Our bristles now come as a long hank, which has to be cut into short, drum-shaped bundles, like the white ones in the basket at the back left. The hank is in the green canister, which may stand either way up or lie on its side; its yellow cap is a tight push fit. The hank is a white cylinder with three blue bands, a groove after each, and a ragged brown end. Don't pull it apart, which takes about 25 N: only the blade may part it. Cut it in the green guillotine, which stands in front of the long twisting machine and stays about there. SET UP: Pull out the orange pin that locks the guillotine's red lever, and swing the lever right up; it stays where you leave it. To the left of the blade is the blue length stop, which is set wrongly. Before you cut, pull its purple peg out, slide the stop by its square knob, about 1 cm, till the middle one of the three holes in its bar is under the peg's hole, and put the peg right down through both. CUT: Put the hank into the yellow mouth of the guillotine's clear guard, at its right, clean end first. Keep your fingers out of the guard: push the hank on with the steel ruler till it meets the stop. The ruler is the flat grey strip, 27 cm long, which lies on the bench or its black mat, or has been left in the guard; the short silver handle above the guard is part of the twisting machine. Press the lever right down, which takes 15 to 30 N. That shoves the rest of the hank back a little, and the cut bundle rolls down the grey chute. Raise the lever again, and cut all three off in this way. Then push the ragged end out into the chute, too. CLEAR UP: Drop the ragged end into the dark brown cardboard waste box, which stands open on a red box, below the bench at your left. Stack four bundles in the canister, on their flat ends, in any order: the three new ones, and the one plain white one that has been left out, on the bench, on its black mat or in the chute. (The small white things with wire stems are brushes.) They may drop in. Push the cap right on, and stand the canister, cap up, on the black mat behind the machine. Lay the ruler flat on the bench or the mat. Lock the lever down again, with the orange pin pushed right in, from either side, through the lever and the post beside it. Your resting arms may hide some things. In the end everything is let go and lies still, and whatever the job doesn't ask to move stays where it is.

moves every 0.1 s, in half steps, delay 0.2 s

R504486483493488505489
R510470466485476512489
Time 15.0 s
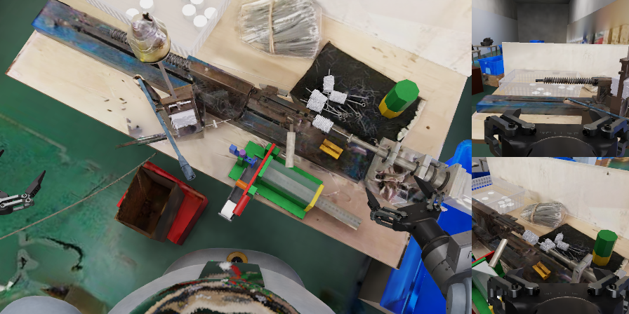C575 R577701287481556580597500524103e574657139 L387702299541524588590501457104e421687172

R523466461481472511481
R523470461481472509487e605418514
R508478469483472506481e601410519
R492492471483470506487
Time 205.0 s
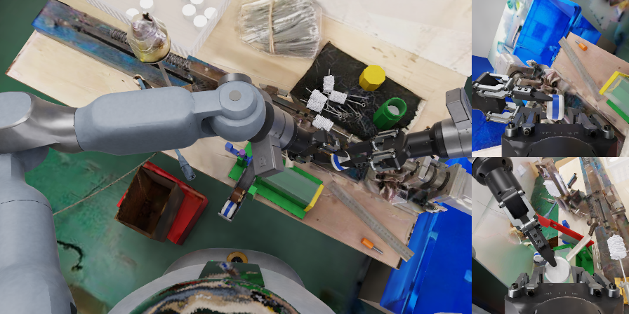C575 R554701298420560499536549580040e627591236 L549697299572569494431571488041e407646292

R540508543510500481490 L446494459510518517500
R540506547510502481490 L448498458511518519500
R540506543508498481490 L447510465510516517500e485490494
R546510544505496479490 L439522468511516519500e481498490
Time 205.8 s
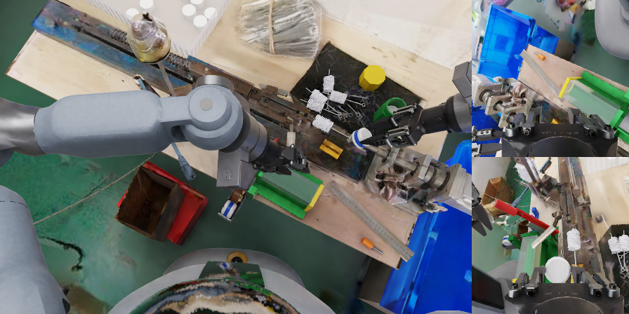C575 R569704313437578504544531584040e623586242 L527699288554584492417554511041e399639289

R528506531502496486490 L459526483506510513500
R528510529502496486490 L464530485506510513500
R539518533502494482490 L456544486508514517500e499512496
R546518546503494479490 L447554477509516521500e499514496
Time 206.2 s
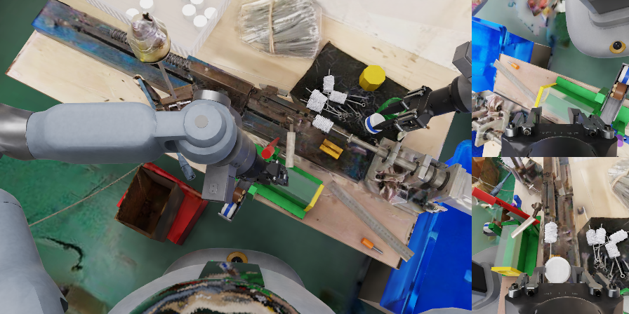C575 R577706321447585504545524586040e619584248 L519706285544590494413544520041e397638289

R546520544505494479490 L451558478509516519500
R546526540505494479490 L455560478509516519500
R543528537503492479490 L455562480507516521500
R525518523502496488490 L474536483504512514500
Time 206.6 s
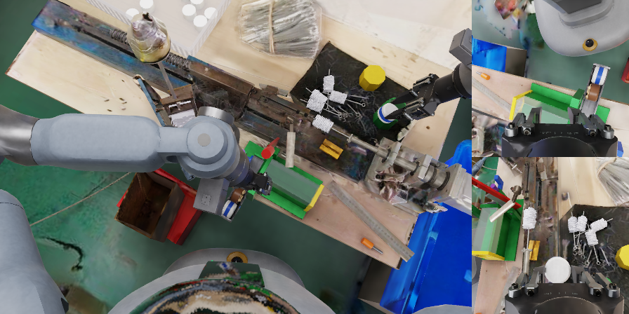C575 R586710329460591505544514589040e615584255 L509717283531595497410530532041e398639289

R523524521502496488490 L472538490504510514500
R531538522502494486490 L462554491506512517500
R536544526502492484490e486526532 L460562485507514519500e522498513
R524530517500494488490 L472542490504510514500e518488514
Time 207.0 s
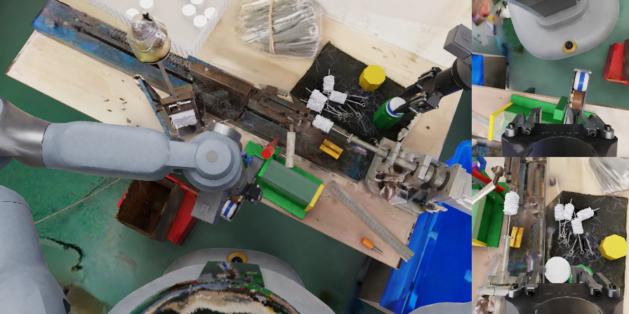C575 R593715334469595506542508591040e612585260 L503726281520598499411519541041e400640290

R516526514501496492490 L477532497505508509500
R516526514503496492490 L478530499505508509500
R518528512501496492490 L477532491504508512500
R511522509501496494490 L481526494503506510500e518488514
